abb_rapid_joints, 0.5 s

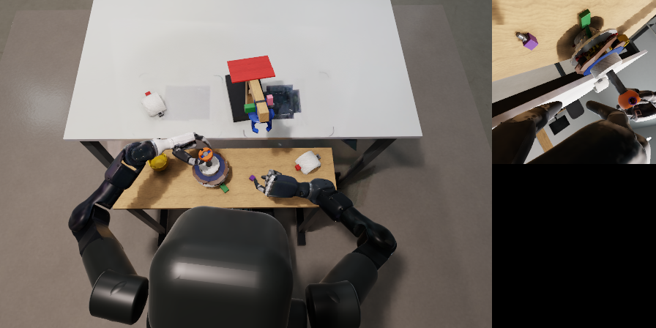R joints -32 -38 57 15 -99 -3 -62, 380 -70 44, 57 71 -41, -50 70 52, 26, tips -1 90 168, 6 138 173, -6 102 117, -26 105 118, -44 107 116. L joints -37 41 -31 3 -11 12 -37, 435 108 102, -28 -81 -52, 94 -33 0, 46, tips -6 74 182, -5 140 187, 9 98 122, 27 101 123, 45 104 119. Camera 12 -37 1085, 37 1 -93, 4 -100 0
T_ROB_R: MoveAbsJ [-31.8,-38.1,56.9,14.5,-98.8,-3.4,-61.9], vmax, fine, tool0;
T_ROB_R: g_MoveTo 25.8;
T_ROB_R: Set_thumb [-1.1,89.6,168.2];
T_ROB_R: Set_index [5.9,138.1,173.2];
T_ROB_R: Set_middle [-6.4,102.4,117.5];
T_ROB_R: Set_ring [-26.0,104.9,117.8];
T_ROB_R: Set_little [-44.1,107.3,116.1];
T_ROB_L: MoveAbsJ [-37.0,41.1,-31.2,3.4,-10.9,11.6,-37.3], vmax, fine, tool0;
T_ROB_L: g_MoveTo 46.2;
T_ROB_L: Set_thumb [-6.3,73.7,181.6];
T_ROB_L: Set_index [-4.8,140.2,187.1];
T_ROB_L: Set_middle [9.4,98.2,121.7];
T_ROB_L: Set_ring [26.6,101.1,123.5];
T_ROB_L: Set_little [44.6,104.2,119.4];

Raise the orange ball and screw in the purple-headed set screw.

T_ROB_R: MoveAbsJ [-36.3,-39.8,64.1,12.4,-114.1,-0.4,-53.9], vmax, fine, tool0;
T_ROB_R: g_MoveTo 32.0;
T_ROB_R: Set_thumb [-1.1,90.0,168.1];
T_ROB_R: Set_index [5.9,137.6,173.1];
T_ROB_R: Set_ring [-26.0,104.9,117.6];
T_ROB_R: Set_little [-44.1,107.3,116.0];
T_ROB_L: g_MoveTo 30.2;
T_ROB_L: Set_thumb [-6.4,72.9,181.6];
T_ROB_L: Set_index [-4.8,140.1,187.1];
